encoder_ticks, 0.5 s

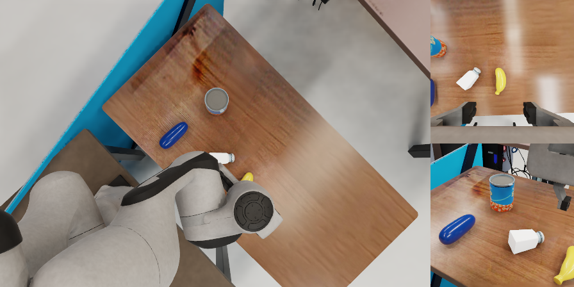R joints -19 -10 -16 -167 -8 158 16, 285 -186 152, 0 -1 -100, 2 -100 1, 65. Camera 295 -78 1015, 3 4 -100, 74 -68 0
1830,1936,1866,146,1962,3846,2231,65

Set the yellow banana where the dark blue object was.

done
